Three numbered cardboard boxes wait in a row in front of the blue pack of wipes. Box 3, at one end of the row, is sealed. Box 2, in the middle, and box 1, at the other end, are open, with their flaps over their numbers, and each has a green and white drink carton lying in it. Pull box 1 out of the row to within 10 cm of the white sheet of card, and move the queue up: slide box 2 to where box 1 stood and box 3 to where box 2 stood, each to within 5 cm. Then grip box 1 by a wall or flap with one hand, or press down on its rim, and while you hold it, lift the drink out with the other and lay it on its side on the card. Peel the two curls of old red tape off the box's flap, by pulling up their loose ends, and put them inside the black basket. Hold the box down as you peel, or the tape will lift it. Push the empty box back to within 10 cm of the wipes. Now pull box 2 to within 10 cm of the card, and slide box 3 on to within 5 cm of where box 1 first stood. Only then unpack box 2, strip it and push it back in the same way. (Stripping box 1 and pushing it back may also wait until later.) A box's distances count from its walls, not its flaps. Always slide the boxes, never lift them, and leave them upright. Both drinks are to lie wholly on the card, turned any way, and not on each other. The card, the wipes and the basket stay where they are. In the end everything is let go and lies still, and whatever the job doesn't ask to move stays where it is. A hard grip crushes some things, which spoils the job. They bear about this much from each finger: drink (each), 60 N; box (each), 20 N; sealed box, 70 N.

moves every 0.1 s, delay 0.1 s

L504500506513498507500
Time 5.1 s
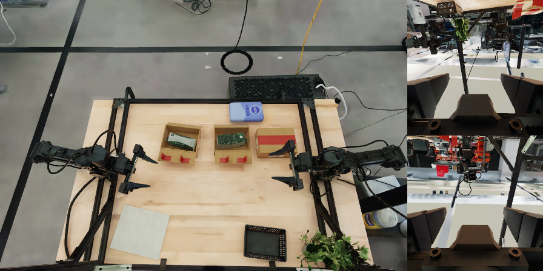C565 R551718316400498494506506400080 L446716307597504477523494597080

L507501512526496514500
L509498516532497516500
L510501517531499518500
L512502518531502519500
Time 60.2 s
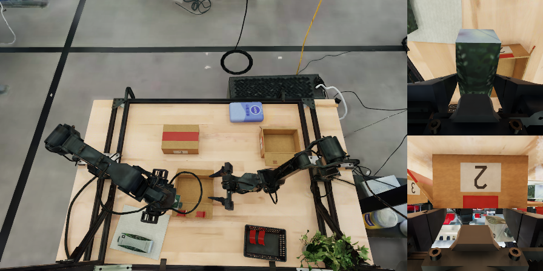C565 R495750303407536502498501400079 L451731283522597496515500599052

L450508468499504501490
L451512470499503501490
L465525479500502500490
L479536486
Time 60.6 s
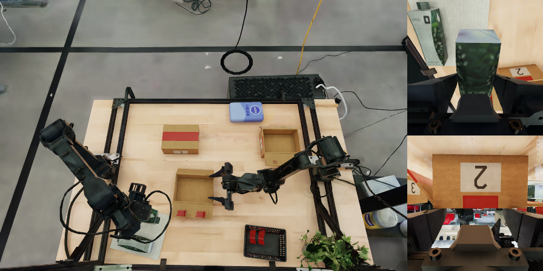C565 R495750303407536502498501400079 L432736272522598495519501598052

L492544494500501500490
L498545498
L500537500
L501527500
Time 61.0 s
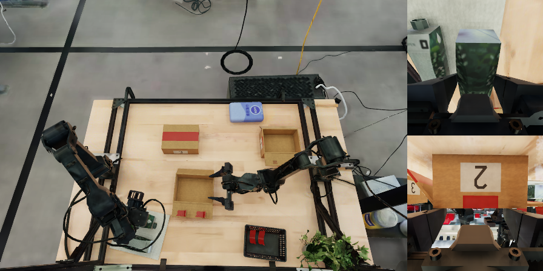C565 R495750303407536502498501400079 L430752271522597495520501598052

L501519500
L500516500
L500508500
L500503500
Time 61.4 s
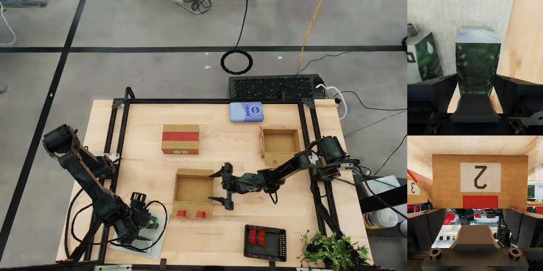C565 R495750303407536502498501400079 L430758271522597495520501598052

hold
hold
L500501501501501500518
L500501501501501500518
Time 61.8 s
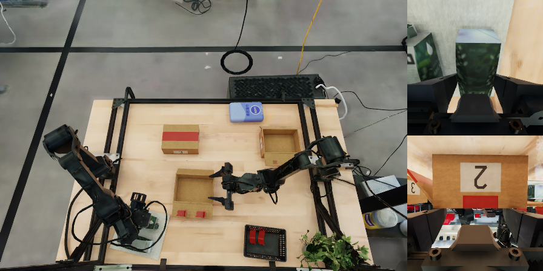C565 R495750303407536502498501400079 L430758271522597495520501598052

L500500500500500500515
hold
hold
hold
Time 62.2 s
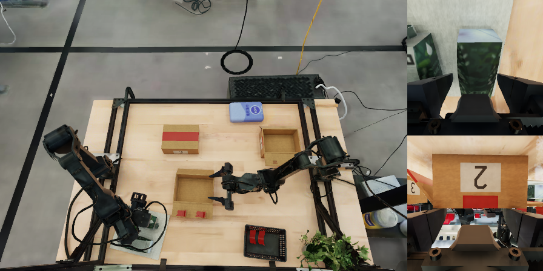C565 R495750303407536502498501400079 L430758271522597495521500598068

hold
R504488499502495498500 L498487500
R509476498505491495500 L497473500
R516474493509483490491 L500465505
R519474488512478489491 L503465511
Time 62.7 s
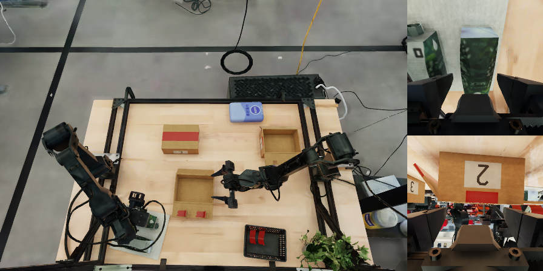C565 R500746303411546495510508401077 L430750271522597495520500598068

R524480483514474486486 L517478523500497500500
R527485481515472485491 L527490534501495500500
R529487479515471484486 L536498544501493499500
R529487481515471485491 L539498546500493499500
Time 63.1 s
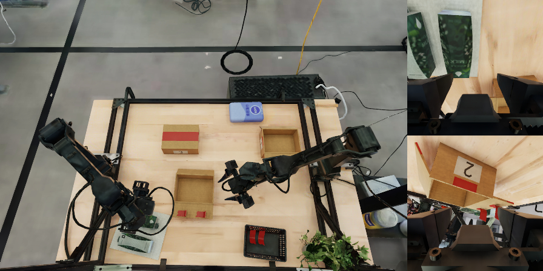C565 R511741296431567474550519416060 L439744283522597497514500599068

R529489481515471485487 L539500547500494499500
R529491481515471485491 L538500545500494499500
R530495481516471485486 L530504535500495500500
R531498482516471484491 L522508525500496500500
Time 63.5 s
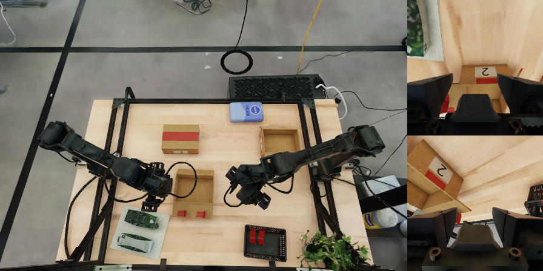C565 R523738289461586468583519448044 L453745301523597498506500600068

R531499482515471484487 L511506511
R530499483515472485491 L504502503
R528500485514473486488
R525499485513475488493
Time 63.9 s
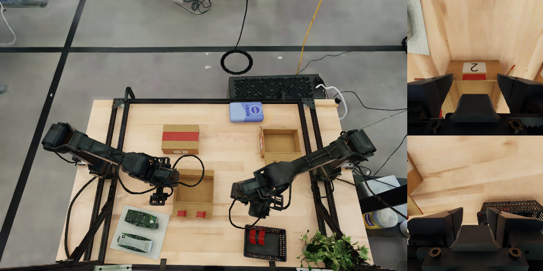C565 R536739283493598479599504487028 L456746303523597498505501600068

R513498492508486494500
R502497497502496499500
R497497500
R497497499
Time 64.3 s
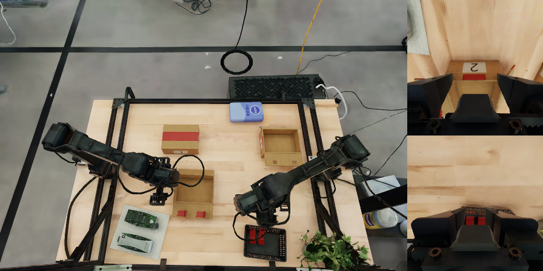C565 R540739281503599485600497500025 L456746303523597498505501600068

R498497498
R498497499
R498498499
hold
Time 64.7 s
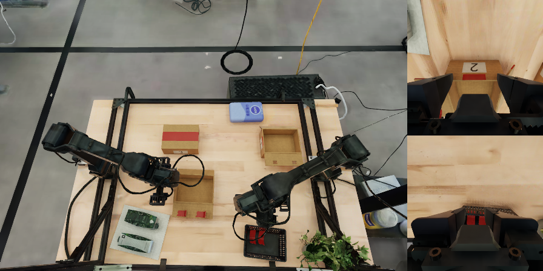C565 R540739281502599485600498500025 L456746303523597498505501600068

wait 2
L500512499
L502523500
L506524499
L512517499
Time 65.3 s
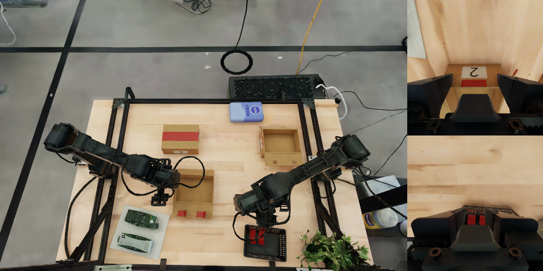C565 R539739281502599485600498500025 L457752303523597498505501600068

L521508498500497497500
L528502497500495493500
L537498496500493488500
L542497496500493485500
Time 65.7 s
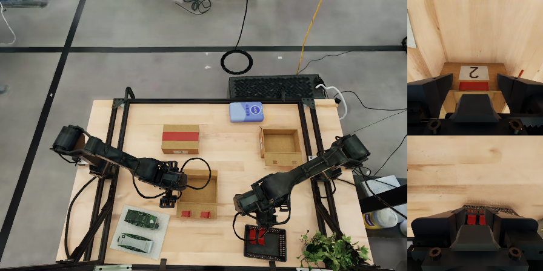C565 R539739281502599485600498500025 L467755302531595500499500600068

L545497498500495482500
L545498500501498480500
L545498502501500480500
L544498502501500480500
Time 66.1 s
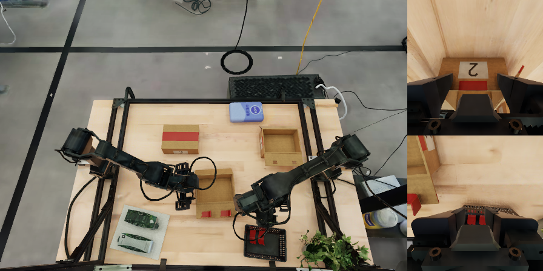C565 R539739281502599485600498500025 L486755302555584502495501600068

L544497503501502479500
L543497505501504479500
L538497507501505482500
L533498506501506485500
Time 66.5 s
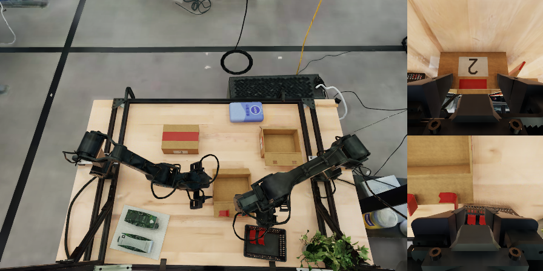C565 R539739281502599485600498500025 L503754304576565500499501600068

L518499504501503491500
L506499501500501497500
L497488499500500496500
L493479500500500492500
